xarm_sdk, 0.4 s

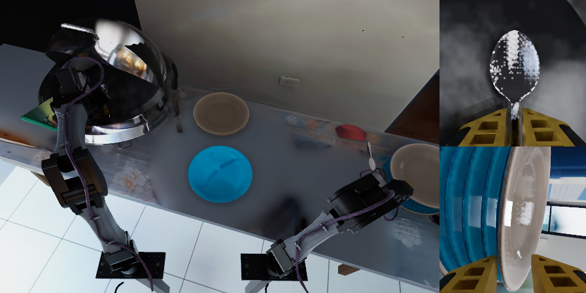R 240 -693 101, 44 -85 -28, 13 -24 96, 25. L 501 370 246, 74 -1 -67, 39 -80 46, 8. Camera -166 -40 941, 56 -1 -83, 1 -100 2
right.set_servo_cartesian([240.2, -692.8, 101.3, 106.0, 0.1, 27.5])
right.set_gripper_position(226)
left.set_servo_cartesian([500.8, 370.2, 246.2, 145.7, -36.0, 48.1])
left.set_gripper_position(70)

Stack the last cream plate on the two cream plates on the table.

right.set_gripper_position(218)
left.set_servo_cartesian([430.5, 371.1, 333.0, 142.9, -40.0, 42.7])
left.set_gripper_position(0)
